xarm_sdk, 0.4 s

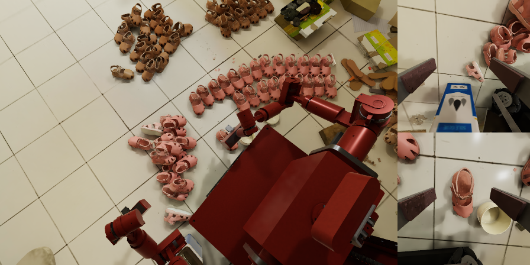R 341 -163 110, 24 -3 -97, -8 -100 1, 94. L 404 402 235, 3 -1 -100, -3 -100 1, 94. Camera 285 150 1192, 17 -20 -97, -76 -65 0
right.set_servo_cartesian([340.6, -163.2, 110.4, 179.5, -14.1, -4.3])
right.set_gripper_position(849)
left.set_servo_cartesian([404.3, 401.9, 234.6, 179.2, -1.9, -1.6])
left.set_gripper_position(850)

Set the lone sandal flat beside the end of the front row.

right.set_servo_cartesian([349.5, -162.5, 91.5, 179.8, -13.5, -4.4])
right.set_gripper_position(727)
left.set_servo_cartesian([404.2, 401.8, 234.5, 179.3, -1.9, -1.6])
